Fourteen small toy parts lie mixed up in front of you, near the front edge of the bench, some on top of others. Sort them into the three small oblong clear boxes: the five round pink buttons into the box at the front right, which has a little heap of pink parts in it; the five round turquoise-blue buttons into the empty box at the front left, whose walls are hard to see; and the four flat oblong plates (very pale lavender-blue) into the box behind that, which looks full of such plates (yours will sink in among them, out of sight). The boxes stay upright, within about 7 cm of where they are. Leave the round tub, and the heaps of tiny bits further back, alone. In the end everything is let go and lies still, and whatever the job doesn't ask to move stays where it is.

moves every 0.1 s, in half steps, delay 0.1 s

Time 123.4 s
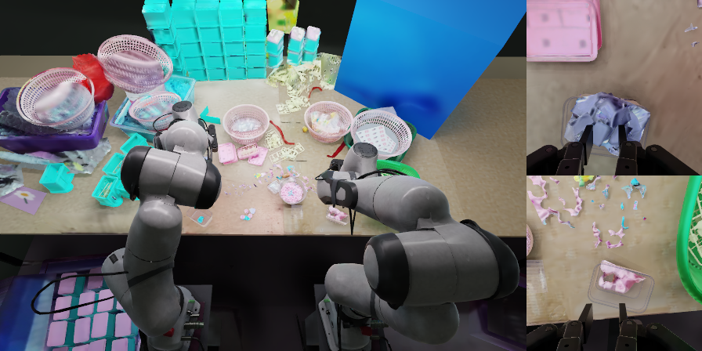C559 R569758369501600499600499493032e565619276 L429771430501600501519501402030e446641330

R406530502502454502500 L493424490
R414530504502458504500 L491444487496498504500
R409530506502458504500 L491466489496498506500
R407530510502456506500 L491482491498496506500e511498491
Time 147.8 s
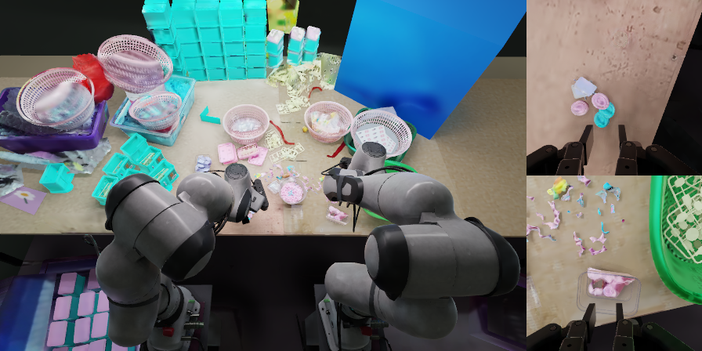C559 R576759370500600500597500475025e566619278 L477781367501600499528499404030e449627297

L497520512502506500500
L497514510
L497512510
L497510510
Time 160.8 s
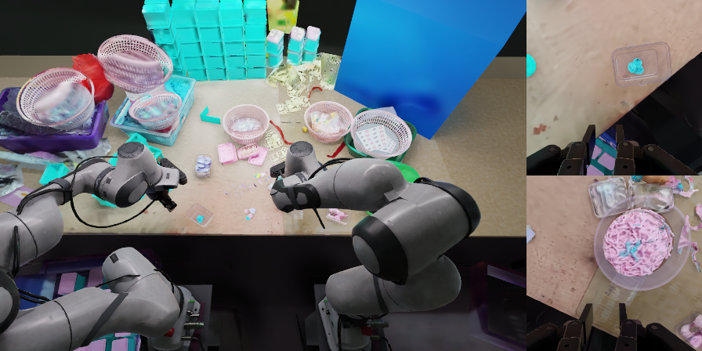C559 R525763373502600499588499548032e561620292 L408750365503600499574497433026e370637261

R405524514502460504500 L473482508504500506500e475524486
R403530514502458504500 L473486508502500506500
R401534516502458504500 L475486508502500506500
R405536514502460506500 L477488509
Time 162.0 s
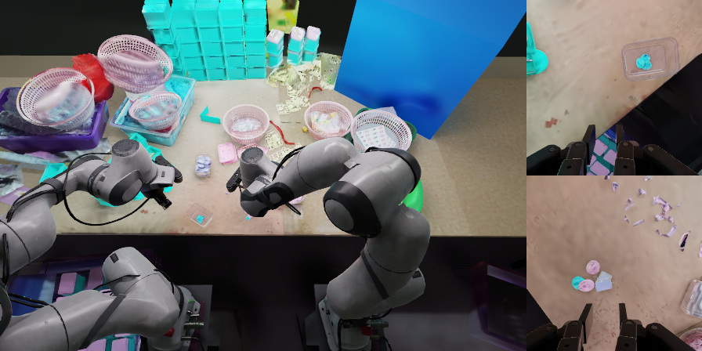C559 R489774376502600500551499586032e551628316 L405747366500600500574500433026e366641259

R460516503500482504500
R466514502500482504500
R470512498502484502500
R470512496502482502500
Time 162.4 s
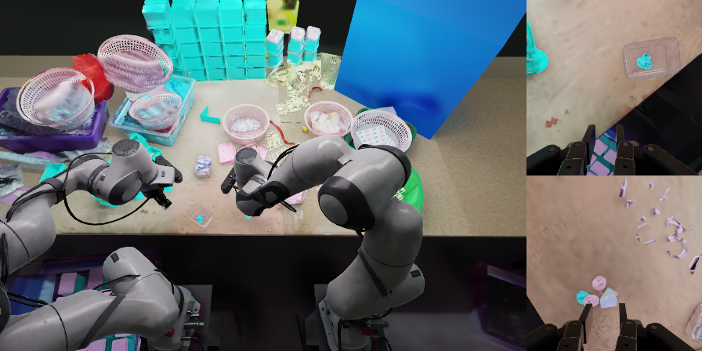C559 R485776377501600499545500589032e549631320 L405747366500600500574500433026e365641259

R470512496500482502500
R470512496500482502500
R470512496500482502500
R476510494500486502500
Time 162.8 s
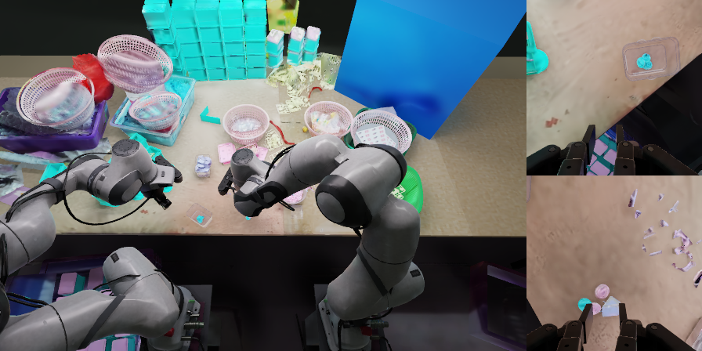C559 R482777377501600500540500592032e548632321 L404747366500600500574500433026e365642259

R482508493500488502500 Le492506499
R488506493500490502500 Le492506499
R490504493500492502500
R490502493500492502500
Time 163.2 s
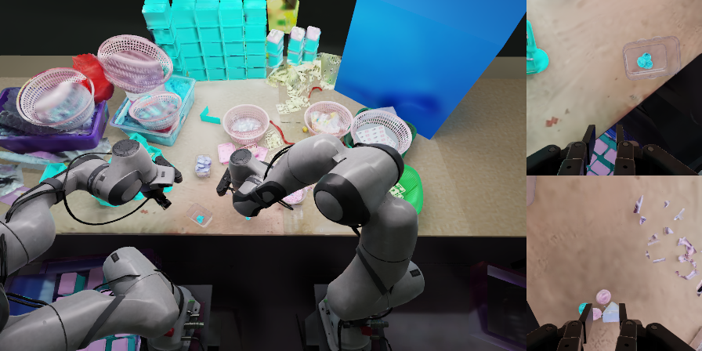C559 R480778377500600500536500593032e548633323 L404747366500600500574500433026e364642259

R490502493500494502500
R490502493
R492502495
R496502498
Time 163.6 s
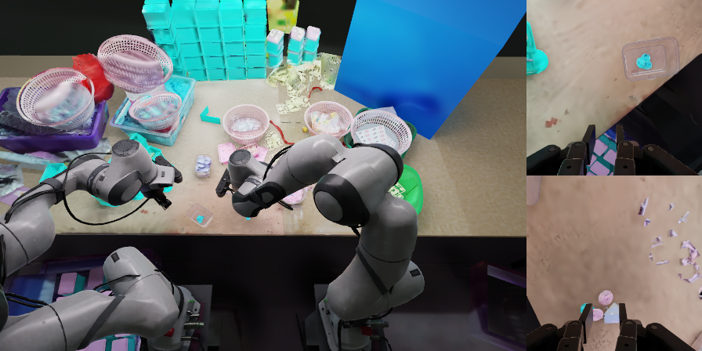C559 R480778377500600500534500594032e547633322 L405747366500600500574500433026e364643259

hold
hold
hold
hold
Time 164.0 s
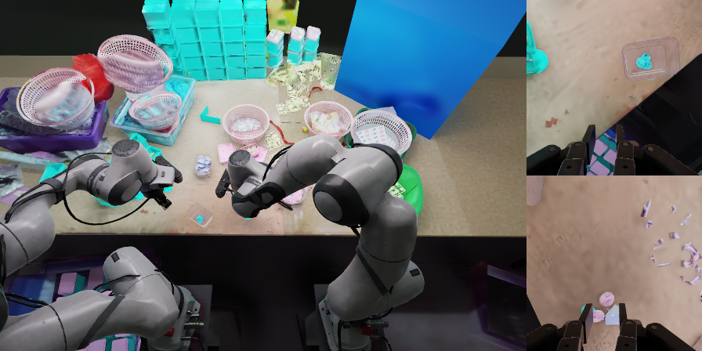C559 R479778377500600500533500594032e547633322 L405747366500600500574500433026e364643259

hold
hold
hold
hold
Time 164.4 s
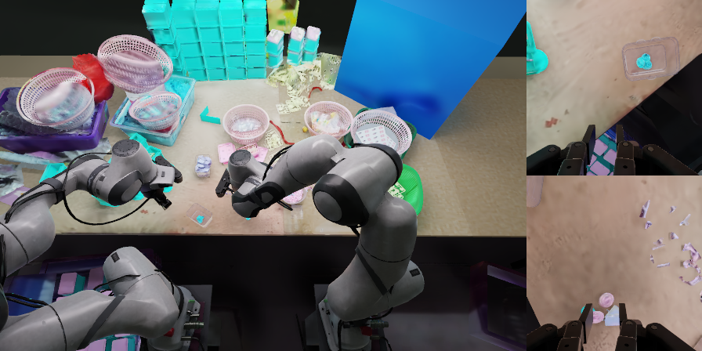C559 R479778377500600500534500594032e547633323 L405747366500600500574500433026e364643259

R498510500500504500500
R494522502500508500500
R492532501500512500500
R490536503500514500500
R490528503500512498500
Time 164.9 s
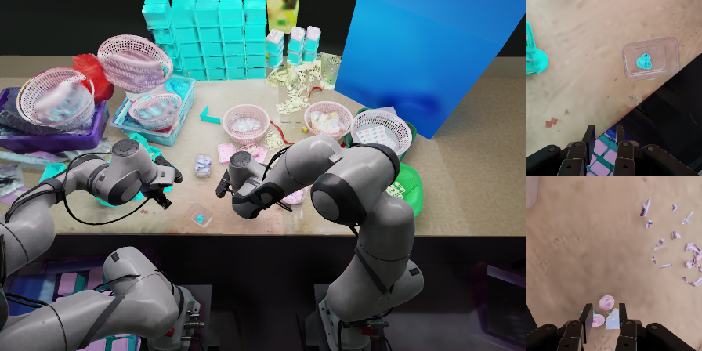C559 R479781376499600499536501593032e546634324 L405747366500600500574500433026e364643259

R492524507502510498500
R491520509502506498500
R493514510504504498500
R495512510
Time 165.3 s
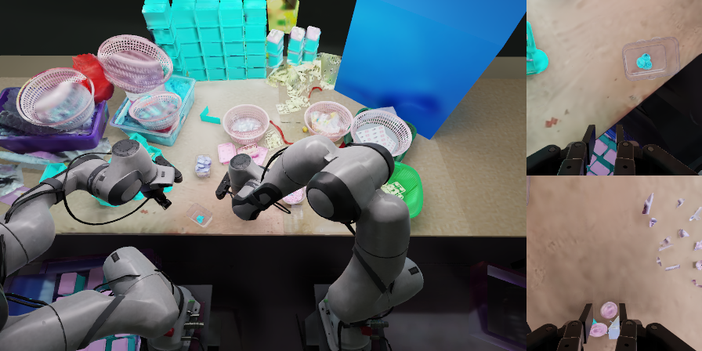C559 R478785376499600498539502592032e544636326 L405747366500600500574500433026e364643259

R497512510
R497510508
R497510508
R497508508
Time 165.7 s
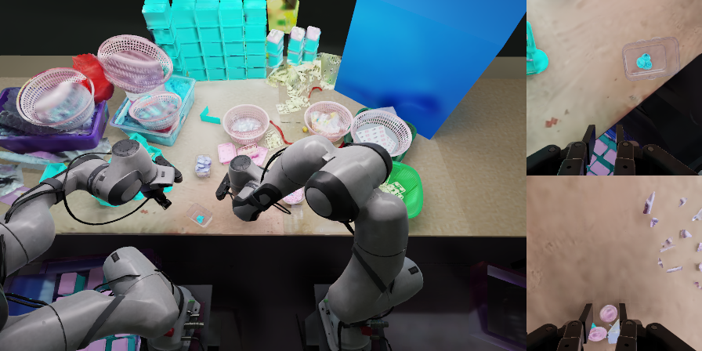C559 R478786376499600499539502592032e544637326 L405747366500600500574500433026e364643259

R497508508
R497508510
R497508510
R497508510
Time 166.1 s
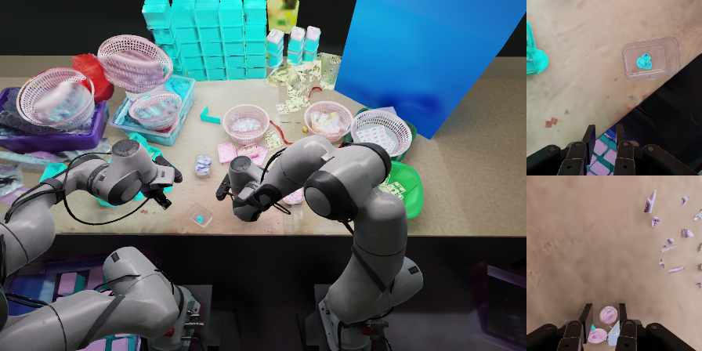C559 R478787376499600499539502592032e544637327 L405747366500600500574500433026e364643259

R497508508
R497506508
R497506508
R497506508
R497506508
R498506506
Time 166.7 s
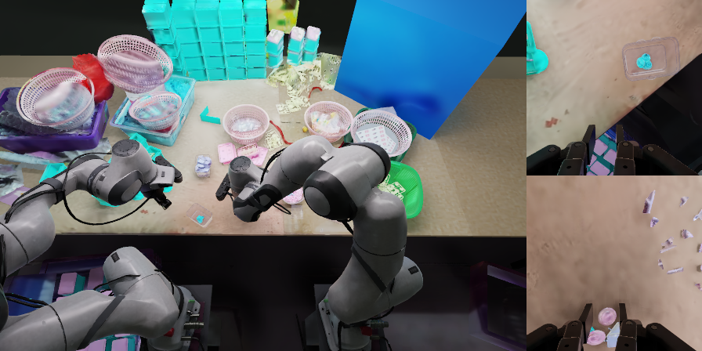C559 R478787377499600500539501592032e543638327 L405747366500600500574500433026e364643259

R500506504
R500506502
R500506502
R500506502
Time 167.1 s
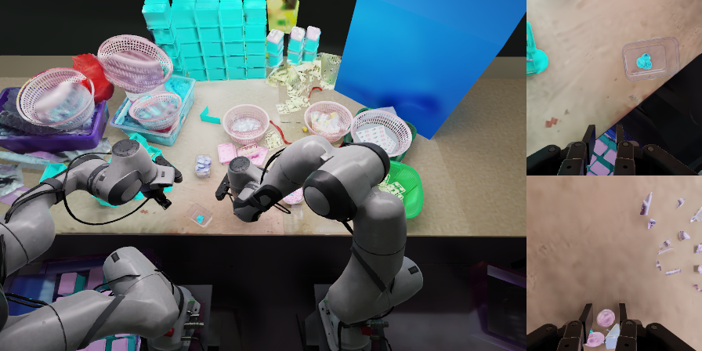C559 R478787377499600500540500592032e543638327 L405747366500600500574500433026e364643259

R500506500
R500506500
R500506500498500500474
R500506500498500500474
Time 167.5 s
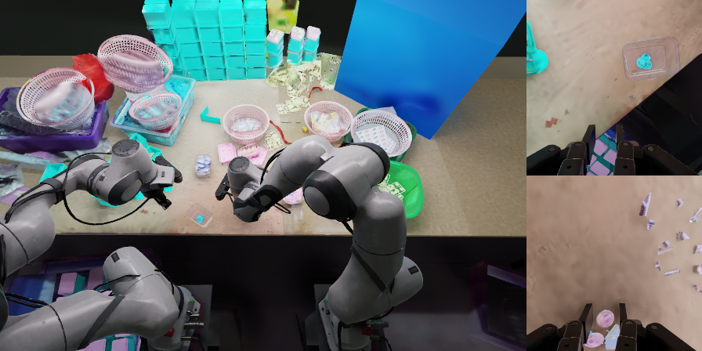C559 R477787377499600501540500592030e543638328 L405747366500600500574500433026e364643259

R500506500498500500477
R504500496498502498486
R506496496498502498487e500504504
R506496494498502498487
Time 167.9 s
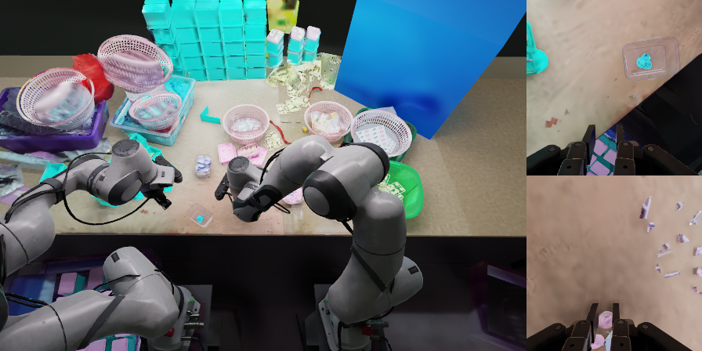C559 R477787377499600501540499592018e543638328 L405747366500600500574500433026e364643259

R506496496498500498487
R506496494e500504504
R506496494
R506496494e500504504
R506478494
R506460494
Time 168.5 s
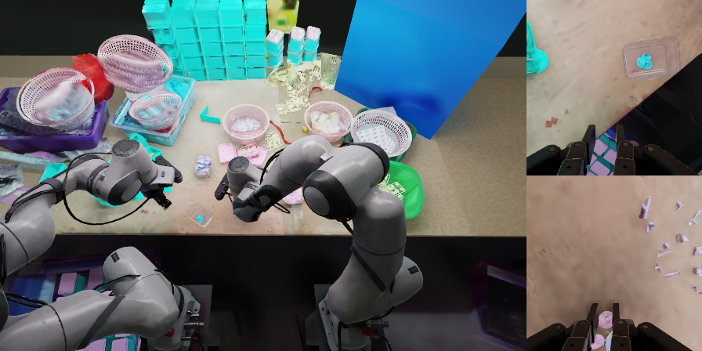C559 R477787377499600501540499592018e543638327 L404747366500600500574500433026e364643259

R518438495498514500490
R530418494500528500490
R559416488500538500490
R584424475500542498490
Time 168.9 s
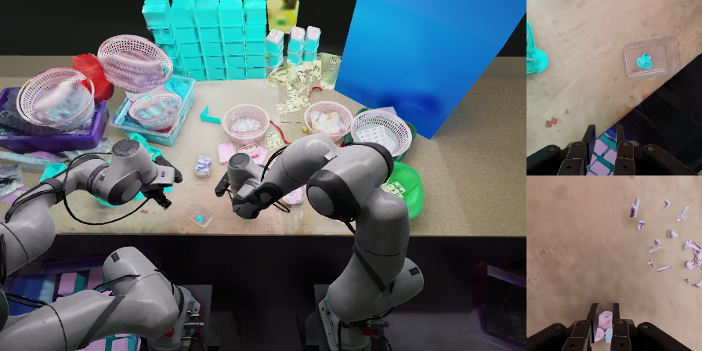C559 R478783378499600500547501588018e545636326 L404747366500600500574500433026e364643259

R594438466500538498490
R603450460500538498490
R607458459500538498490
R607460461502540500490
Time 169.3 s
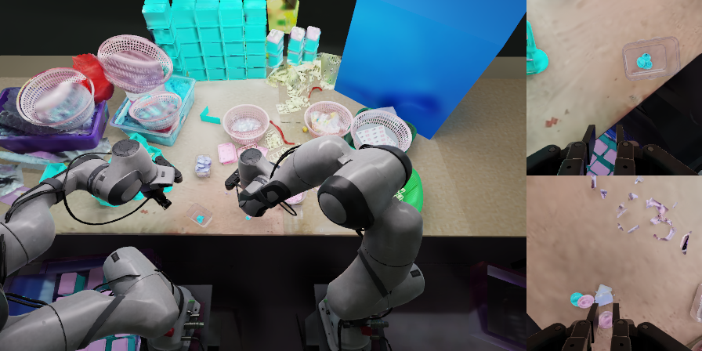C559 R487778377500600499561501579018e550631320 L404747366500600500574500433026e364643259

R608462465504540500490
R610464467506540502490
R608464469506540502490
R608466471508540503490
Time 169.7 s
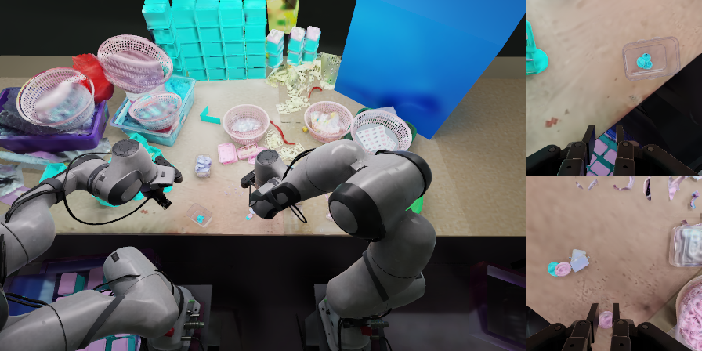C559 R502776373501600497575501566018e554626313 L404747366500600500574500433026e364643259

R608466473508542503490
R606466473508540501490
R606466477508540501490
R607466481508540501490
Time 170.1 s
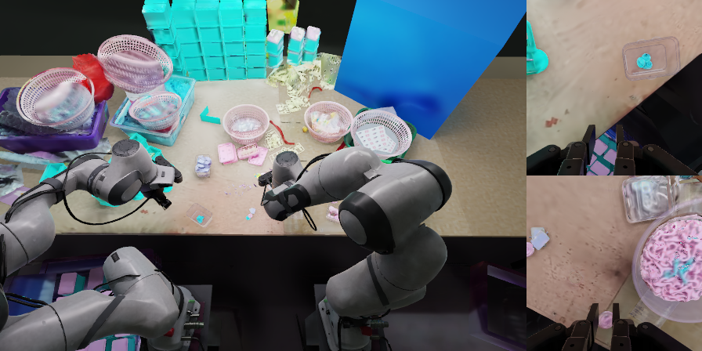C559 R518775370501600497587501548018e558623305 L404747366500600500574500433026e364643259

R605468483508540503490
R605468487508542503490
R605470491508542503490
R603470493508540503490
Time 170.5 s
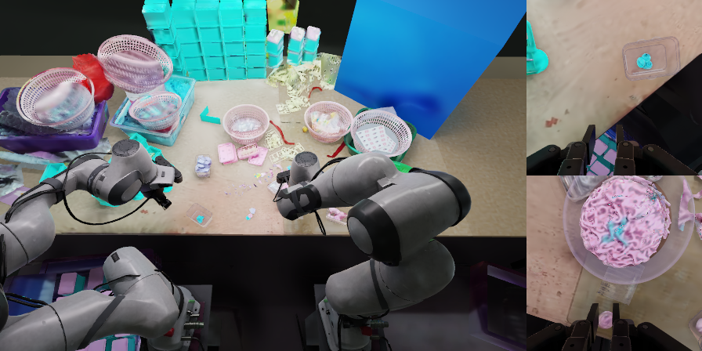C559 R533773369501600497595500531018e561621298 L404747366500600500574500433026e364643259

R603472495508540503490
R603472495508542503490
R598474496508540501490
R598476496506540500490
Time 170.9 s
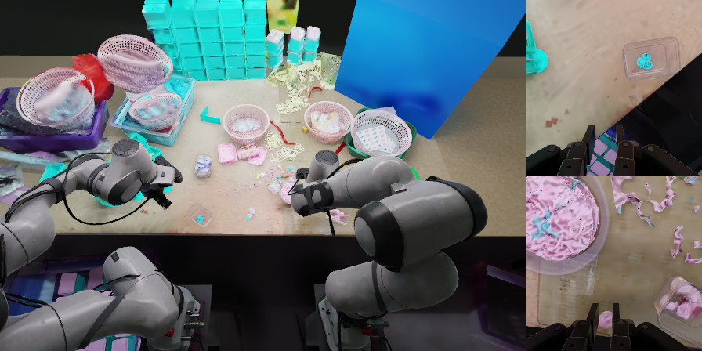C559 R548772370501600497599499512018e564620294 L404747366500600500574500433026e364643259

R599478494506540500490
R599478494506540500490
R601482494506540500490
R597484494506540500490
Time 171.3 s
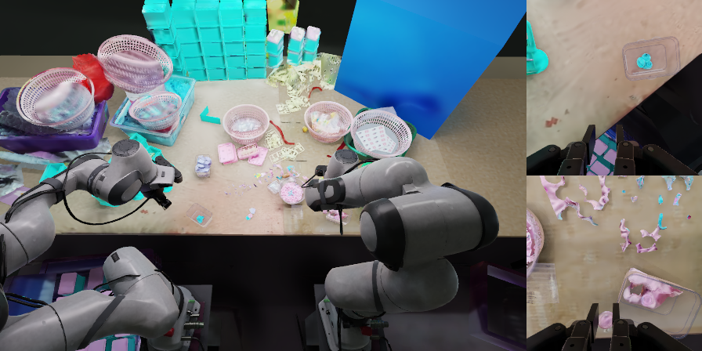C559 R562771371500600498600500492018e567619293 L404747366500600500574500433026e364643259

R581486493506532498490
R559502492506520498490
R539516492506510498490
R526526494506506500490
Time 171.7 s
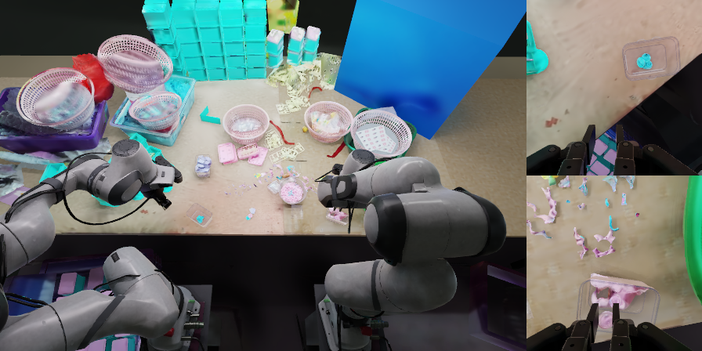C559 R573771371500600498597500477018e569619293 L404747366500600500574500433026e364643259

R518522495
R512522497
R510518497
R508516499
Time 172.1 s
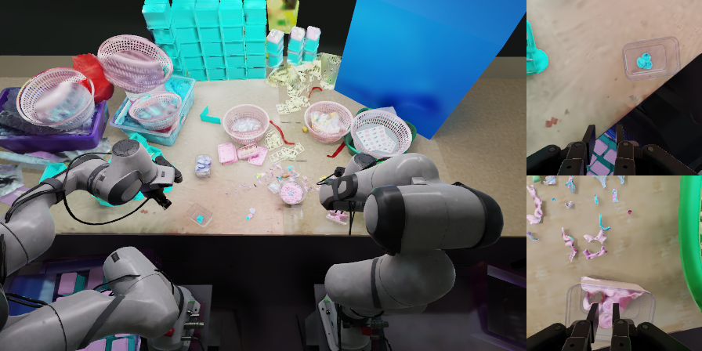C559 R575776370500600498597500475018e570620297 L404747366500600500574500433026e364643259

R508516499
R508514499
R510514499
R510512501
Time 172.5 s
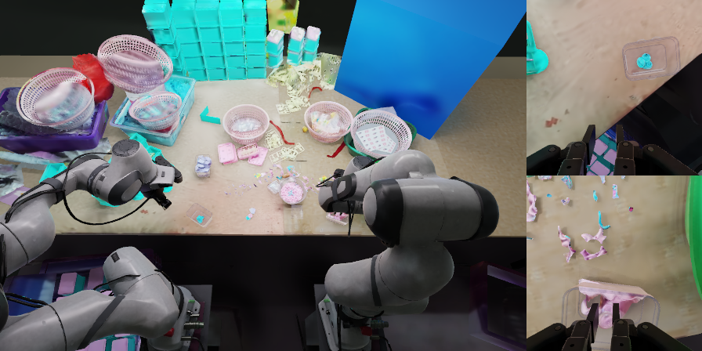C559 R575778370500600498597500475018e570621301 L404747366500600500574500433026e364643259

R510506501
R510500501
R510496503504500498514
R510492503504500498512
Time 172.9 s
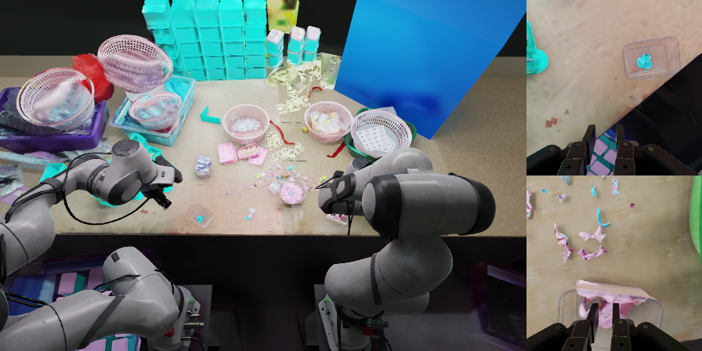C559 R575781370499600498597500475018e571622304 L404747366500600500574500433026e364643259

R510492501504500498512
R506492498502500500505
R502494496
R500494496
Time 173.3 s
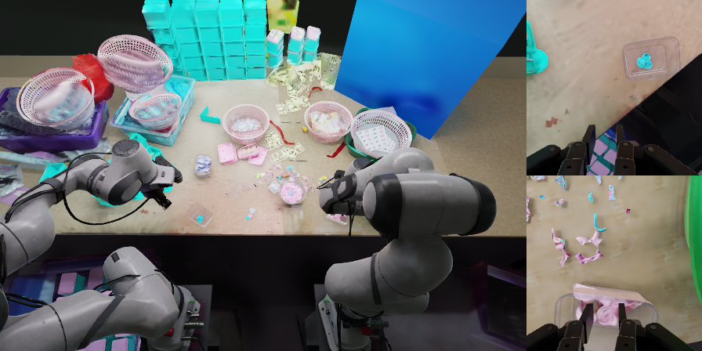C559 R576781371500600500597500475030e571622304 L404747366500600500574500433026e364643259

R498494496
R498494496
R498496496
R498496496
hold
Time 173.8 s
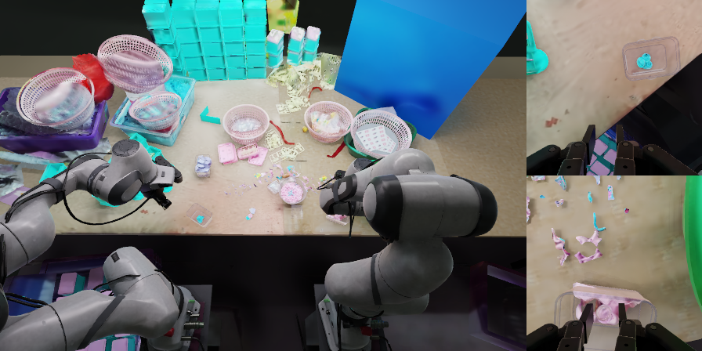C559 R576780370500600500597500475031e571621303 L404747366500600500574500433026e364643259

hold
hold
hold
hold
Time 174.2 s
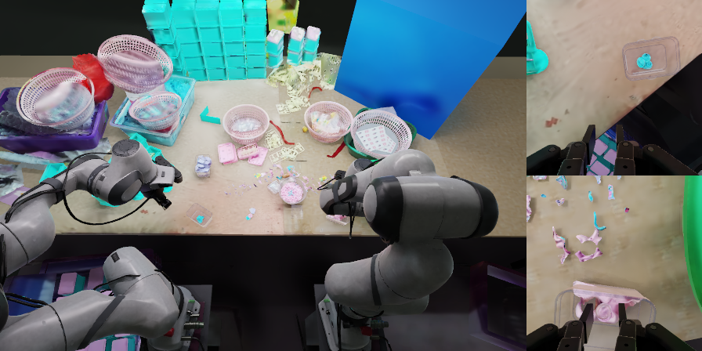C559 R576780370500600500597500475031e571621302 L404747366500600500574500433026e364643259

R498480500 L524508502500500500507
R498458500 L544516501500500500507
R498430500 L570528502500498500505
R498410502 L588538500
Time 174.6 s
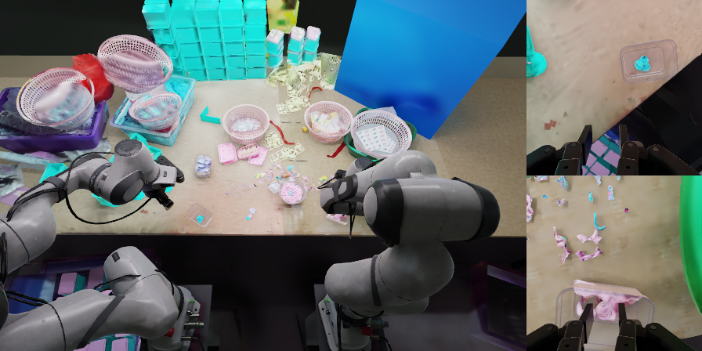C559 R576778370500600500597500475031e570621299 L407748366500600500574500432033e364642261

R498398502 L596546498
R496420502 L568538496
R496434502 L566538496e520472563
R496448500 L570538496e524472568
